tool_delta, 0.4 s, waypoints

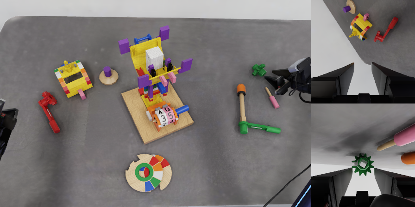R 427 654 509, -53 50 68, -79 0 -62, 41. L -310 473 236, 1 58 81, -49 71 -51, 31. Camera 700, 2 86 51, 100 -2 0

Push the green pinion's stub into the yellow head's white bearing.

R501501534500500500501 L500500500500500500501
